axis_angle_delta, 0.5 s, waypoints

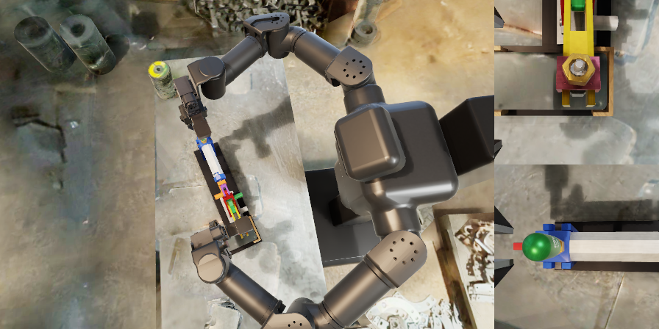R 485 -293 219, 1 0 -100, 95 30 1, 25. L 441 123 114, -12 -2 -99, -28 96 2, 98. Camera 364 209 1220, -4 -31 -95, -99 12 0

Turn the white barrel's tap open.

right position: 0.0 0.0 0.0; rotation: -0.62 0.07 -0.78 0.1; gripper: 2.4
left position: 5.6 1.5 6.4; rotation: -0.55 -0.75 0.37 0.7; gripper: 9.9
